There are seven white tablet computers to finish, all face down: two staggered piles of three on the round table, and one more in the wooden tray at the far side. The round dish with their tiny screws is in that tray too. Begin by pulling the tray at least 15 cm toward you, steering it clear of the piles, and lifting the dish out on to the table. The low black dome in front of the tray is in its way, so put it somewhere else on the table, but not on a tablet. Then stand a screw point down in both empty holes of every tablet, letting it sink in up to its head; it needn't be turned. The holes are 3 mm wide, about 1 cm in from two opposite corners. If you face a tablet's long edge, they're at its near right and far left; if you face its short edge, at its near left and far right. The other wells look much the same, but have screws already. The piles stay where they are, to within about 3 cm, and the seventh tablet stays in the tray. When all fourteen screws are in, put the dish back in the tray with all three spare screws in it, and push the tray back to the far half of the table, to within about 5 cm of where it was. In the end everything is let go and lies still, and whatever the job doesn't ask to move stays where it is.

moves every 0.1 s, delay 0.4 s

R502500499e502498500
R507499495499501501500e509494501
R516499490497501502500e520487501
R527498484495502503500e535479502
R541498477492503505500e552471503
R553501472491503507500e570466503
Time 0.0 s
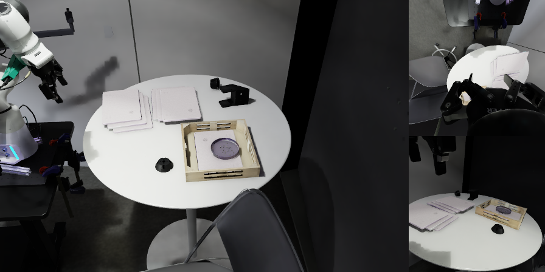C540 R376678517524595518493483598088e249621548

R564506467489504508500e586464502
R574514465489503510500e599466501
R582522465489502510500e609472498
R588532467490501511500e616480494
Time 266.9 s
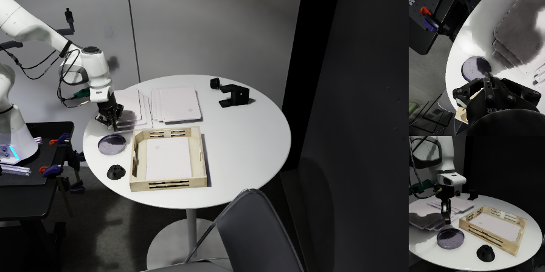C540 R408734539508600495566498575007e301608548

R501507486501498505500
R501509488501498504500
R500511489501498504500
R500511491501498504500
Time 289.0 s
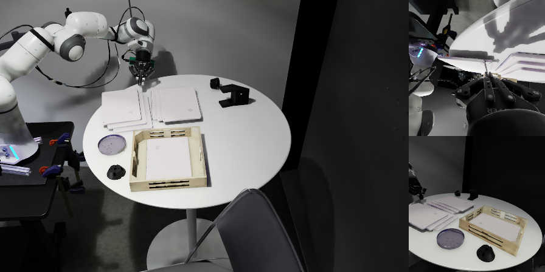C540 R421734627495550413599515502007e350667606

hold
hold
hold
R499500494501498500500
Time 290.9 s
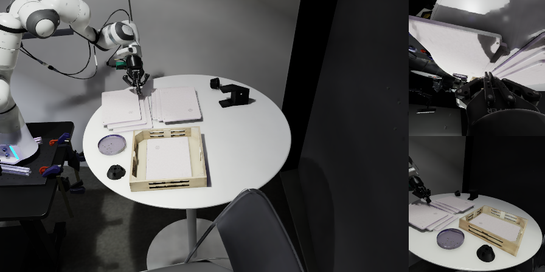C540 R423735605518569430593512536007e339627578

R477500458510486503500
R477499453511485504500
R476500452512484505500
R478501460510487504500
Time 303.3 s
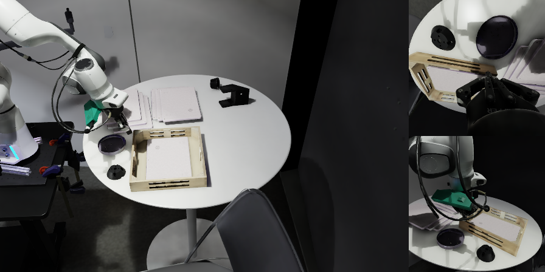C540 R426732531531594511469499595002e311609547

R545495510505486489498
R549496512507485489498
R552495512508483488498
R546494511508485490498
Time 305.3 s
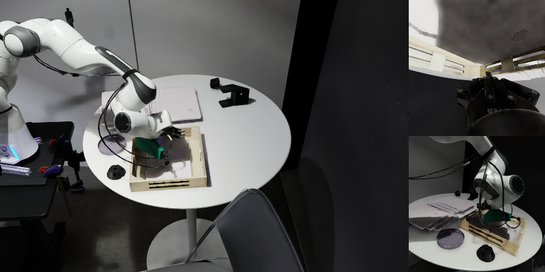C540 R477737539547562563420500560002e354634543

R514491507505495497498
R511490507505495497498
R509489507504496498498
R507486507504496498498
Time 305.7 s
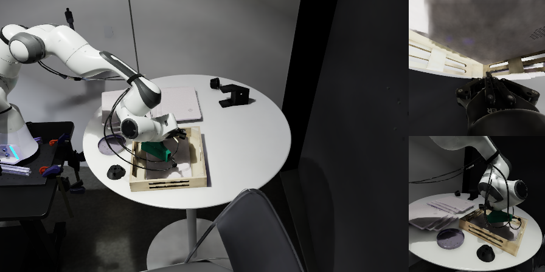C540 R481738540546559567418500557002e357639542

R506485507504496498498
R506483507504496498498
R505483506504496498498
R505484506504497498498
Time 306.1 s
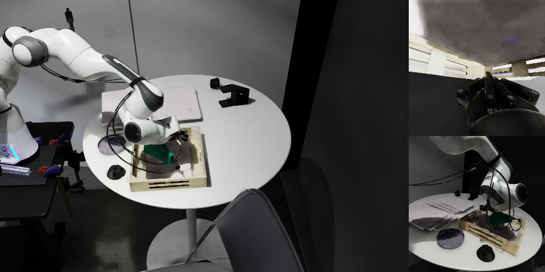C540 R482740540545558568417500556002e359641541

R505484506504497498498
R504486505503497498498
R503491503
R501496502
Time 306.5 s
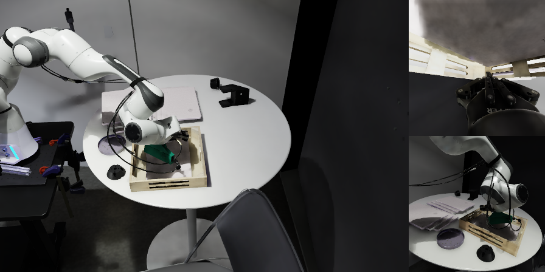C540 R483739540545557568417500555002e360641541

hold
R499503501
R499503500
R499502500
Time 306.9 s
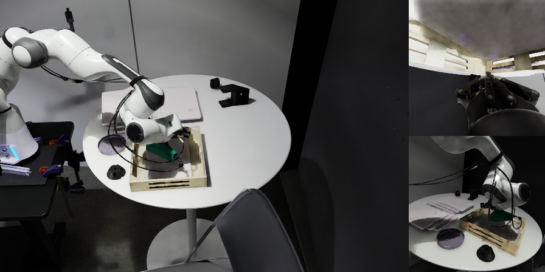C540 R484735541545554571415500553002e359642539

hold
hold
hold
R499505499
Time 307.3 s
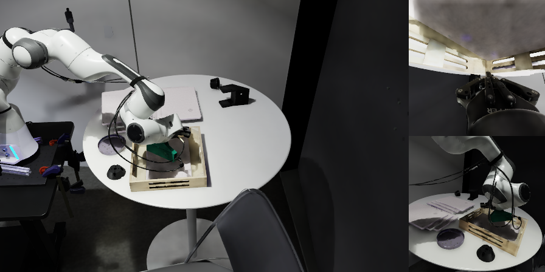C540 R484736542545554572415500553002e360642539

R499509499
R499514499
R499517499
R500513499
R501511499
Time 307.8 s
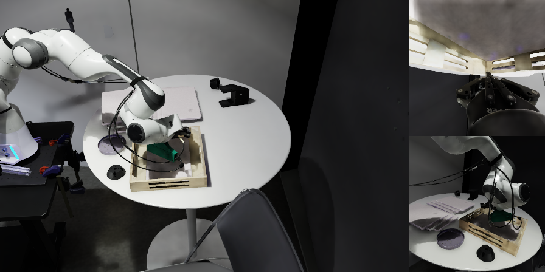C540 R484736542544554572415500553002e360642539

R503509499
R503509499
R504507499
R504504499
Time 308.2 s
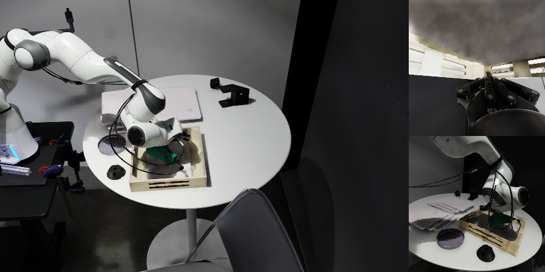C540 R483740542543555572415499552002e361644539

R504502499
R504500499
R504500499
R504500499
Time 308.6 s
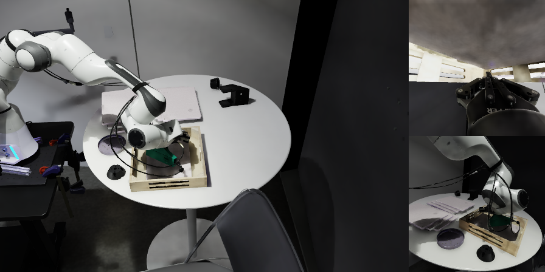C540 R482743542542555572414498552002e361645539

R504500499
R504500498
R503501499
R501501499
R500502500
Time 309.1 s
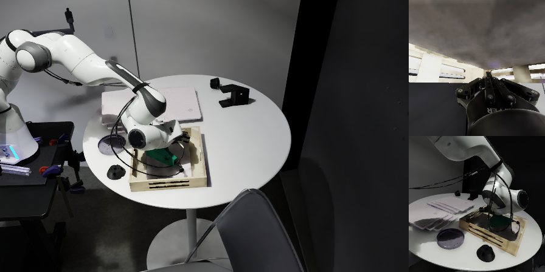C540 R483743542543555572414499552002e362645539

hold
hold
R500501500
hold
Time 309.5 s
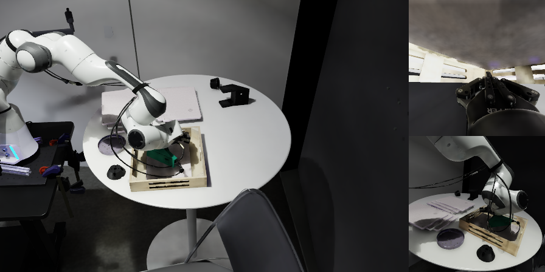C540 R484743542544554571415500553002e362645539

R500501500
hold
R500501499
R500501499
R500501499
R500501500
R500502500
hold
R500502499
R499502499
R499503499
R499503499
R499503499
R499504499
R499504499
R499504499
R499504499
R499504499
hold
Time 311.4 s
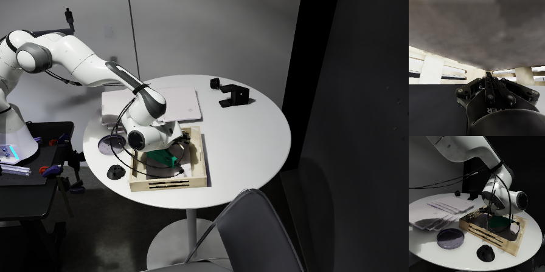C540 R484744541544554571415500553002e362645538

hold
hold
R500500499500500500514
R500500499500500500505
hold
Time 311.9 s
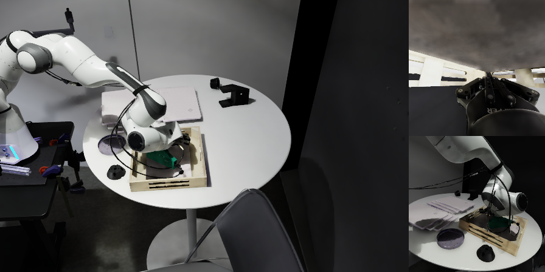C540 R483745541544554571415500553002e362646538

R499500501500500501495
hold
hold
hold
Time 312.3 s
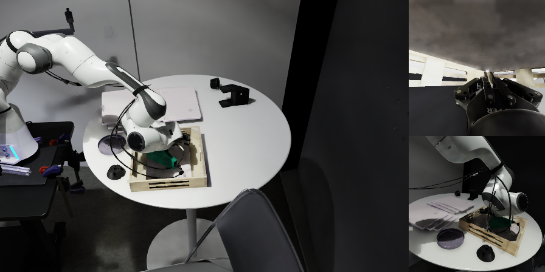C540 R484745541545554571415500553009e362646538

hold
hold
hold
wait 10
R498491497e496494499
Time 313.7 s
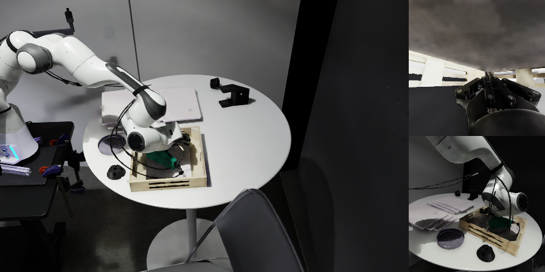C540 R484745541545554571415499553007e362646538

R495473490e489485497
R493464487e485480496
R494465488e486481496
R494470491
R493480495
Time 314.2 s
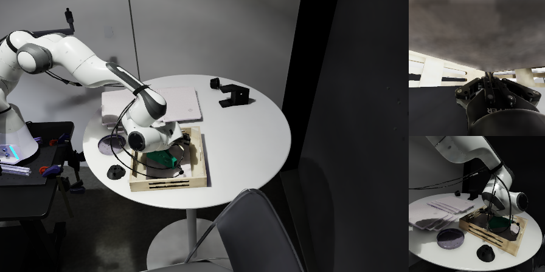C540 R483745541544555571415499553007e362646538

R492487497
R492490498
R493489498
R494488498
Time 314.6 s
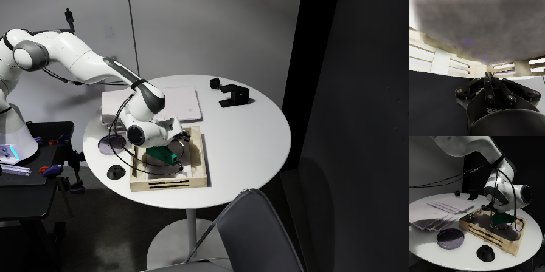C540 R484739539544556570415500553007e360643538

R495489499
R497493500
R499497502
R500501503
